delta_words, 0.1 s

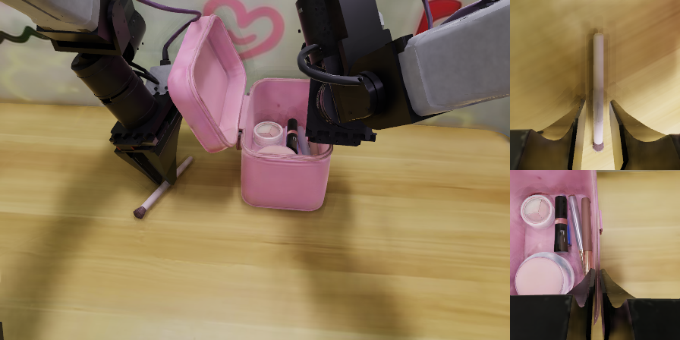R 107 352 470, 9 57 82, 99 0 -11, 5. L -127 438 474, 41 90 11, 85 -33 -41, 23. Camera 458, 1 67 74, 100 -1 0

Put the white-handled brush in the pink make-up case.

R right 0 tipaway 0 close 5 L close 4
